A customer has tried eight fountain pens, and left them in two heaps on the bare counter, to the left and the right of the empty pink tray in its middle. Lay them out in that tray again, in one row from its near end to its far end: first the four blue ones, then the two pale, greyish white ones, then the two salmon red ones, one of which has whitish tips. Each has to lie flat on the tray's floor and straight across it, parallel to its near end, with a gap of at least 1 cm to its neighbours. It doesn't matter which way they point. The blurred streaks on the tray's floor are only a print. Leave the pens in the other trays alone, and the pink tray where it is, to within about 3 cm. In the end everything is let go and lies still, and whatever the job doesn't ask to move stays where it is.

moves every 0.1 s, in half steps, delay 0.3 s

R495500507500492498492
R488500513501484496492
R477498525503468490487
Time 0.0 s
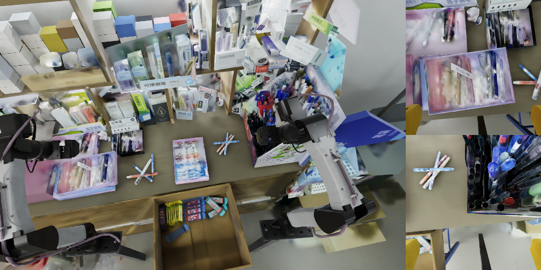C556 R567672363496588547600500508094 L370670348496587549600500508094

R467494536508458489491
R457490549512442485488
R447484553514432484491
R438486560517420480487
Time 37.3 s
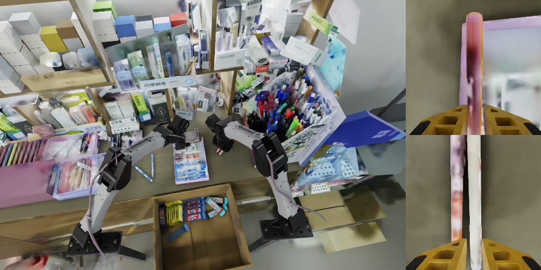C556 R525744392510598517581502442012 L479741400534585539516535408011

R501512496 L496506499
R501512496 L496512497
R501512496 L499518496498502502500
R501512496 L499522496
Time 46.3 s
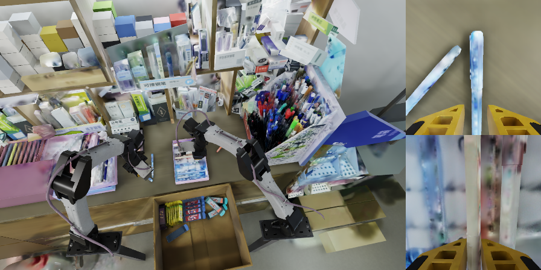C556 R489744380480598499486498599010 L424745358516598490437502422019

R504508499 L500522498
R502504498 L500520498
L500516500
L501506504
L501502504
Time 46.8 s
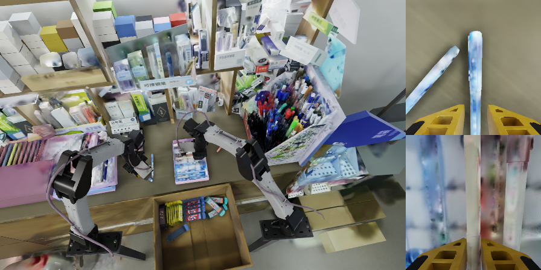C556 R489745379481598498486499599009 L424746357516598488437501422019

L501498506
L501498506
L501498506
L501498506
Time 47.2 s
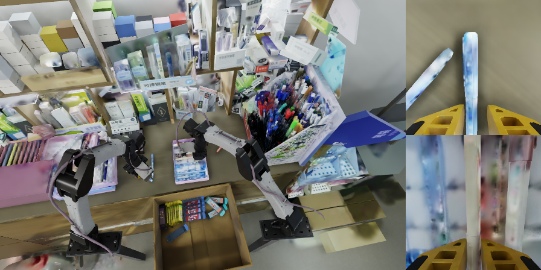C556 R489745379482598498486500599009 L424748357515598486437499422019

L501498504
L502498502
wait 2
R500498502500500500505 L500498502502500500487
R500498502500500500505 L500498502502500500487
hold
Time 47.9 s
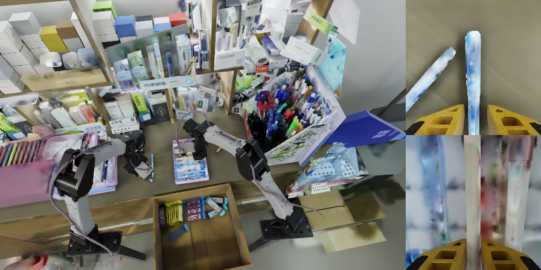C556 R489745379482598498486500599009 L424748357515598487437499422019

R497498504
R497498504
R497498504
R497488504502500502500 L500490502504500499500
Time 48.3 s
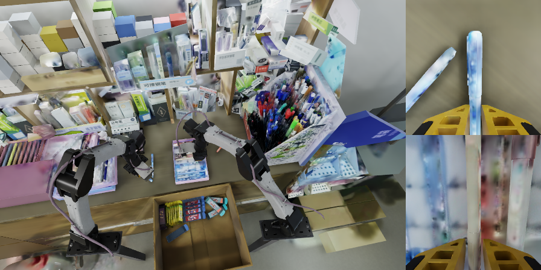C556 R490745379482598497486500599013 L424748357515598487437499422008

R497480504503500504500 L501480506506500499500
R495462505505500507500 L505462511513500496500
R493444507509500509500 L506444517519500494500
R498416516514496514500 L513418524525498491500
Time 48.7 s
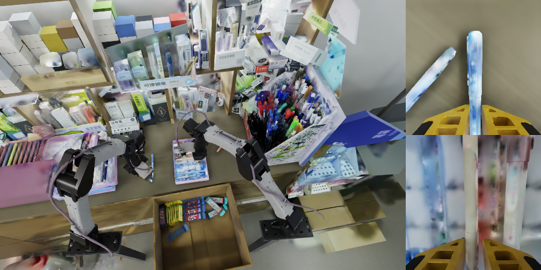C556 R489745379482598498486499599013 L424748357515598487437499422008

R503388525520492517500 L517404526530498488500
R532376547528474514500 L546404536526484487500
R562380567533458508500 L573408546522472489500
R603408588533442496505 L609430545510456489500
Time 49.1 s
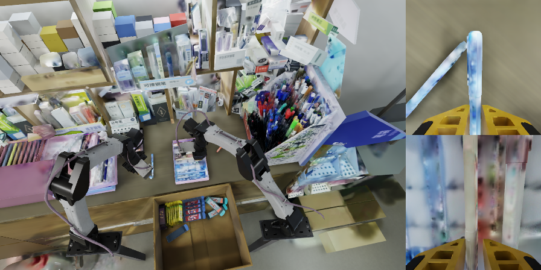C556 R489743380481598499485498599013 L424741360517598494437506423008

R626430597534432488505 L630452537500444488500
R622448587530426486500 L638484524487436488500
R612458571526426485500 L638506512481430489500
R590468552522432487500 L637514502479428491500
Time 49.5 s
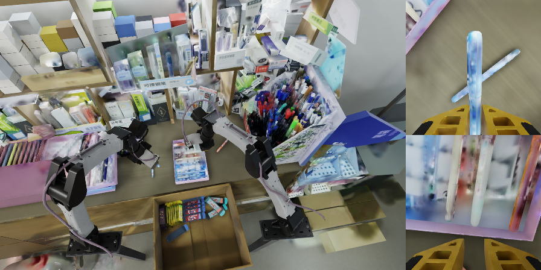C556 R499731389479598505466488593017 L437727368523597510447521418008

R577482540516440488500 L640512496479428489500
R561490526510452489500 L627520486481434491500
R549496523505464491500 L612528480481438491500
R534502517503476494500 L585536479480448495500
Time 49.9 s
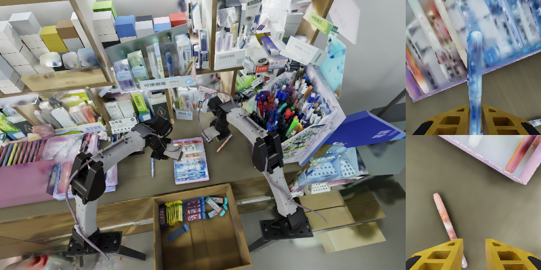C556 R516729400484599507437484576018 L462726371525596511474518405008

R523512511501486496500 L567542479482454500500
R518514504499492496500 L543542483486466502500
R514510502 L528540488489476505500
R514506502 L513532492491484505500
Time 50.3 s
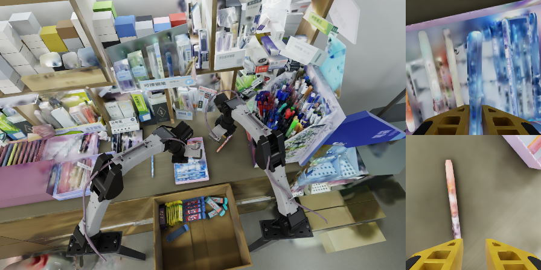C556 R522728403487599508424485563018 L480730368527596510500510401009

R514506504 L507524495494490503500
R514504504 L505516495496494501500
R514504504 L505510495
R512504504 L505508495
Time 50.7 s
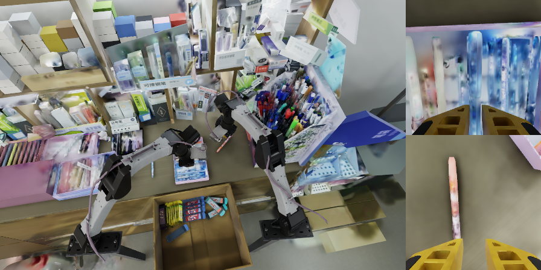C556 R523729403487599507421486560018 L484736367524597508511505401009

R508504501 L505508495
R504502499 L505508495
L505508495
L505508495
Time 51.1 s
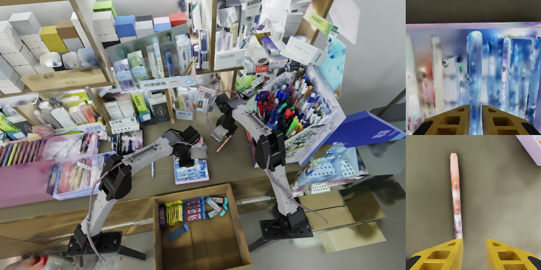C556 R524729403488599507422486561018 L484737367524597507513504401009

L504506497
L502504498
hold
hold
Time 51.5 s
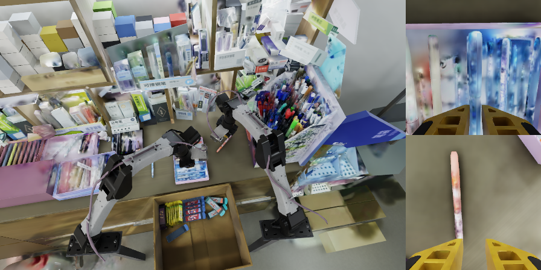C556 R524729403488599507422486561018 L484737366523597507514504401009

hold
hold
hold
hold
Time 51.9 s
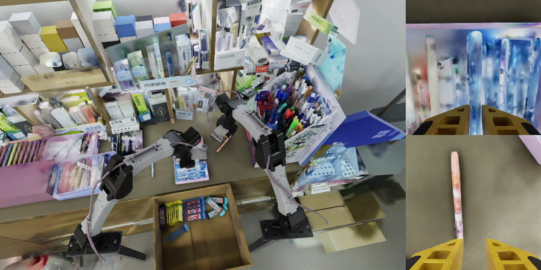C556 R524730403488599507422486561018 L485738366523597506514503401009

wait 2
R500510500498500500500 L500502500
R500522498496500497500 L500508500500500502500
R503544494491500495500 L498520498497500504500
R503564492487500494500 L496530497495500505500
R505580491483500492500 L493540495495500507500
R506582489483500492500 L493542493493500507500
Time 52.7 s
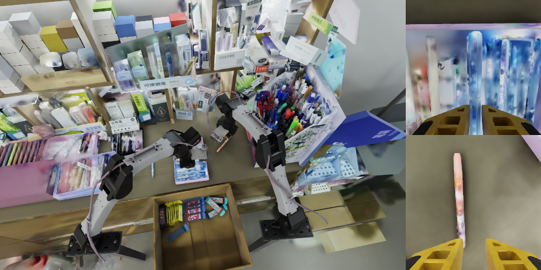C556 R525731403489599506422488561018 L485738366523597507514504401009

R505568491487500494500 L493532493495500507500
R503552492491500495500 L495528495495500505500
R503536494492500497500 L497516496
R500528498 L496510497
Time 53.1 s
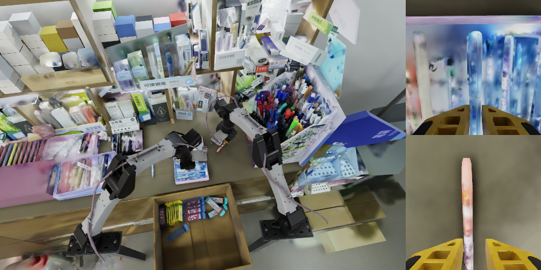C556 R526741401493600498421496562018 L484743366520598504513501401009

R500522500 L496504497
R498516502 L498504498
R498514500 L498504498
R498514502 L498504498
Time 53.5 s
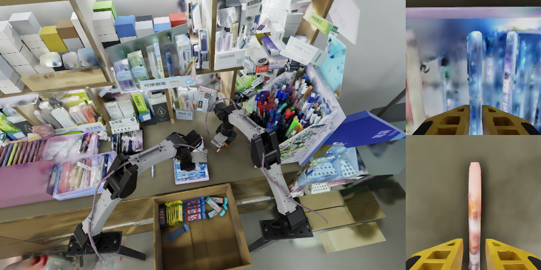C556 R526745400495600494421499562018 L484745365519598503513500401009

R498514502 L498504498
R498512502 L498504498
R497504504 L498504498
R497496504 L498504498
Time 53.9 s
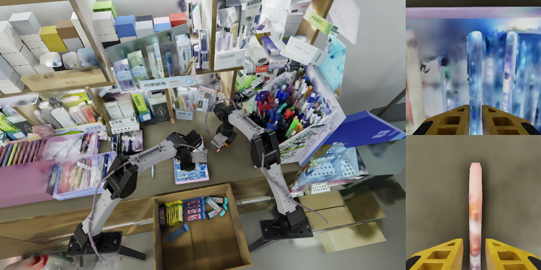C556 R526746400495600494421500562018 L484745365519598503513500401008

R497494506
R497494506
R497494504
R497494504
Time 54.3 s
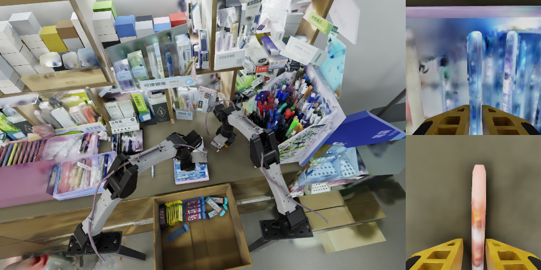C556 R526748399496600493421501562018 L484745365519598503513500401009

R496494503
R498494502
R498496502
R498496502
R498496500
R498496500
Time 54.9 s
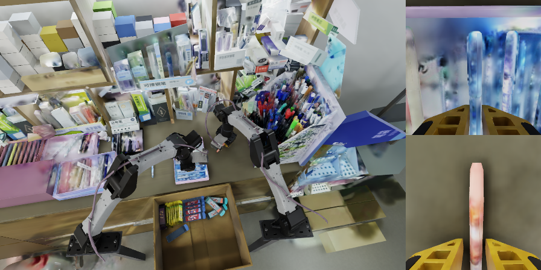C556 R526748400495600493421500562018 L484745365519598503513500401009

hold
hold
R500498500500500500488 L498502500500500500505
R500498500500500500488 L498502500500500500505
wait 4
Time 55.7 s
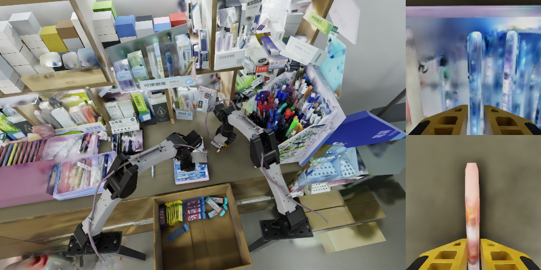C556 R526748400495600493421500562009 L484745365519598503513500401012

L500490502
L503478504504500497500
L507456507507500493500
L511436510511500489500
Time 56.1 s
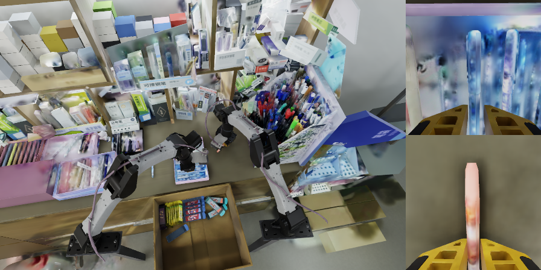C556 R526748400495600493421500562009 L484746365519598502513500401012

L504410517514492486500
L499382522519484480500
R498490502502500500500 L478378531519462480500
R497480504504500503500 L457390535516444482500
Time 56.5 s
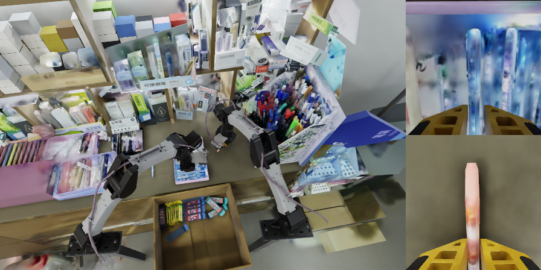C556 R526747400495600494421500562009 L483745365518598503514500401012

R495462507508500503500 L433418537510424485500
R495446509511500506500 L412438541506412487500
R488418513519502509500 L404448540504406484500
R484394514523504511500 L403450536506404483500
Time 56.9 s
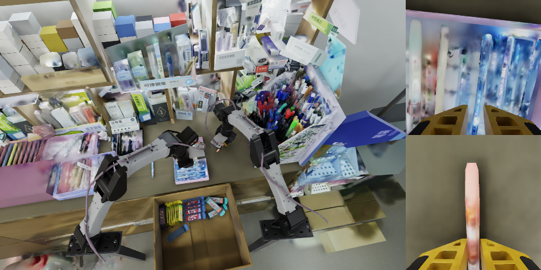C556 R526747401494600494421499562009 L481733366524596513530505405012

R452388510529520512500 L404450528507404481500
R421398506533534512500 L402454523509404481500
R384428495532552514500 L399460519509404479505
R359448481528564518500 L397464517509404479505
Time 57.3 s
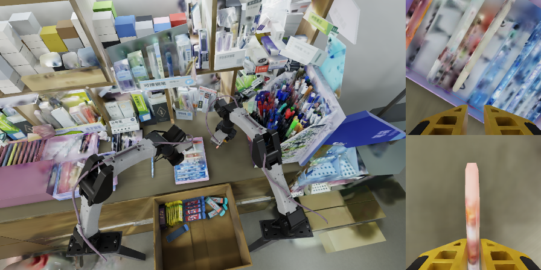C556 R525738403491600501422492562009 L467731370520595523568503427012

R359470471521574521500 L404468511509410479500
R367486470517580524500 L412470511511416479500
R387508469511576524500 L424474508512428483500
R403528469505572521500 L432476507510436485500
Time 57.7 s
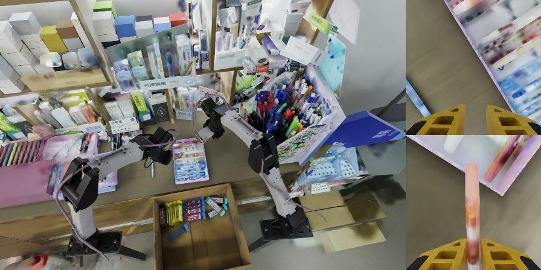C556 R505729402484597520437474573009 L452731371514594532593498465017

R427550470500562514500 L445478507510450487500
R441558474499554510500 L453480508510458489500
R462554481499542506500 L466480510509470493500
R473548488499532504500 L474480511509478495500
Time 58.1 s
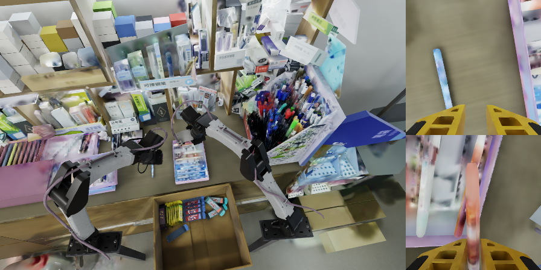C556 R484727396478592533466461586009 L442732370508593537600492498017

R487538494500522500500 L482476512508486497500
R494536497498516498500 L482474512508490497500
R496530497501510496500 L484472512508492497500
R497522496501508496500 L484472512508494497500
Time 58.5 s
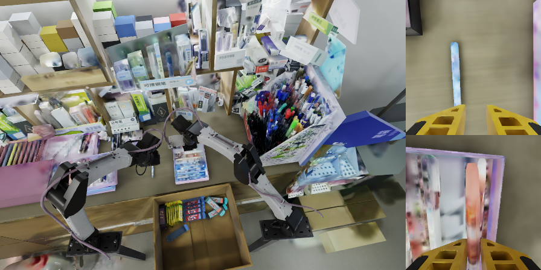C556 R477733393480591535483461591009 L438734369505592538599490511017

R497518496503506496500 L486470512508494497500
R497518496503504496500 L486470512508496497500
R497518496501504496500 L490474511508496499500
R499520494501504496500 L495484507506498499500
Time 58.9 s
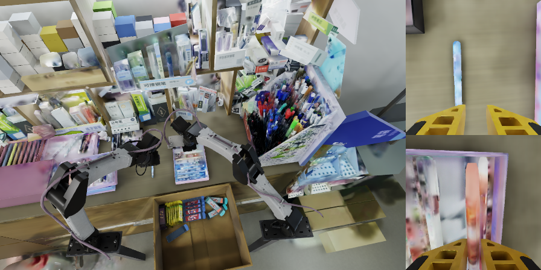C556 R477735393481592535486462591009 L438734369505592538599490512017

R499518494 L497494504
R501514496
R503514496
R504514499
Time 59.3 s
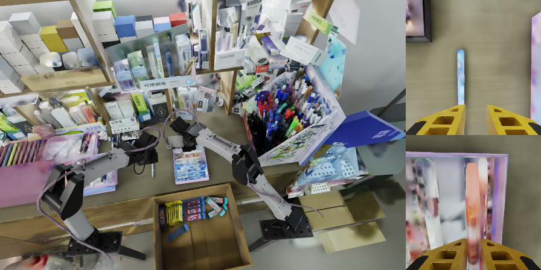C556 R476735393482591536487461591009 L437730371505591542598488514017

R504510499
R502508498
R502506498
R502504498
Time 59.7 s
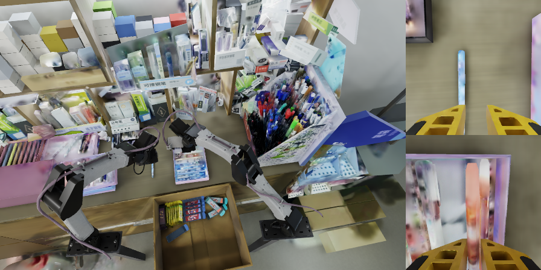C556 R476736393483591537488461591009 L436730371505591542598488514017

hold
hold
R500496500
R500496500
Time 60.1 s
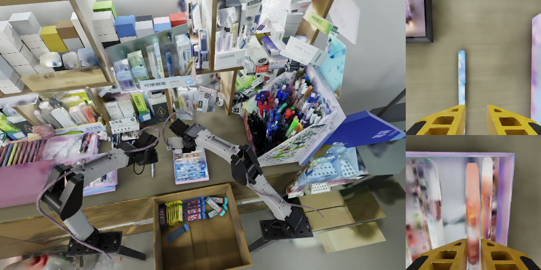C556 R476737392483592536488461591009 L436730371505591542598488514017

R500496500
R500494500
R498494500
R498494502
R498494502
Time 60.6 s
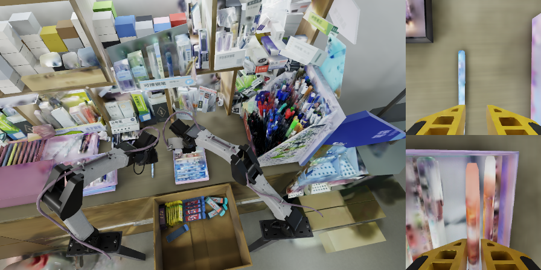C556 R477738392484592536488462592009 L436730371505591542598488514017

R498494502
R498494502
R500498500 L500512498496500503500
R500500500 L498526498493500505500
R500510500498500498500 L497548494489500509500
R503518496 L493570489482500512500
R502524498497500496500 L490588485478500515500
R502530498497500496500 L490592485478500515500
R502530498497500496500 L490578485480500514500
R502522498 L490566485482500512500
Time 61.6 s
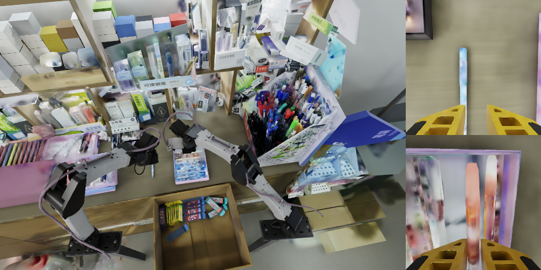C556 R477738392484592536487462592009 L436734370503592539599491514017

R500514500 L493550489487500508500
R500512500 L493542491489500507500
R500512500 L495534491491500507500
R500512500 L495532493491500505500
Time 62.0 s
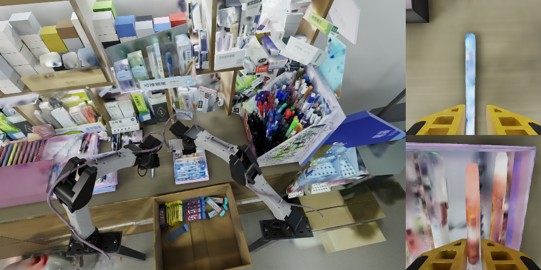C556 R477741392485593535487463592009 L435743369498595532599497515017

R500512500 L497530494493500505500
R500512500 L497530494493500505500
R500508500 L497530492491500505500
R500504500 L495530491491500505500
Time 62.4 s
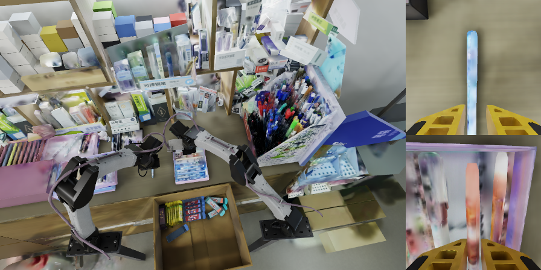C556 R477741392486593535487463592009 L435744368498595531599497515017

L497522494493500505500
L498510498
hold
hold
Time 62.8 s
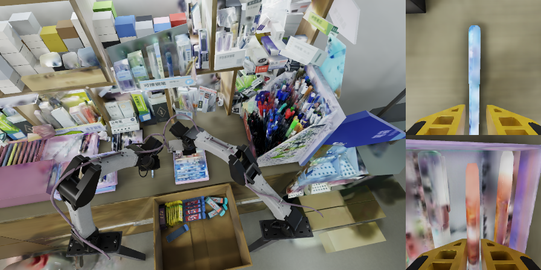C556 R477743392486593534487464592009 L434747368496596529599499515017

L504498503
L503496504
L503496504
L503494504
